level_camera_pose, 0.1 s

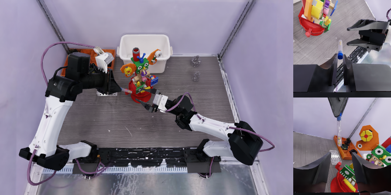R -28 666 394, -93 -25 27, 36 -50 79, 50. L -123 603 392, 70 55 45, 69 -40 -60, 11. Camera 968, 0 87 49, 100 0 0
R493667348407475527536450579050 L469651348570555545569460440011

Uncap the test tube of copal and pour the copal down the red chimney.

R494668347407475525535447578050 L469651348570555545570460440000
